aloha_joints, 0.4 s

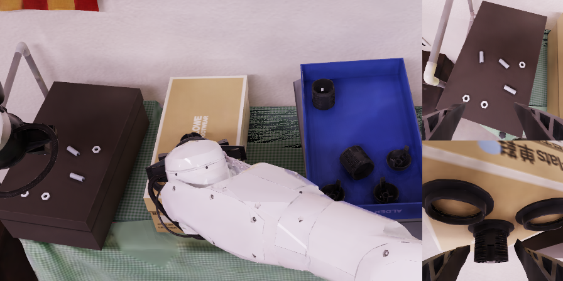R joints 14 -109 -33 -47 -28 -16 39, 615 215 141, 71 24 -67, -30 95 2, 53. L joints -61 -68 105 -75 -157 41 -12, 537 442 233, 46 9 -88, 18 -98 0, 57. Camera -2 3 957, 61 18 -78, 11 -98 -14
[-1.067, -1.180, 1.829, -1.314, -2.734, 0.722, -0.207, 0.65, 0.251, -1.906, -0.578, -0.824, -0.482, -0.274, 0.680, 0.60]

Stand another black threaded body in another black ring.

[-1.067, -1.180, 1.829, -1.314, -2.734, 0.722, -0.207, 0.66, 0.372, -1.718, -0.505, -1.093, -0.492, -0.300, 0.727, 0.61]
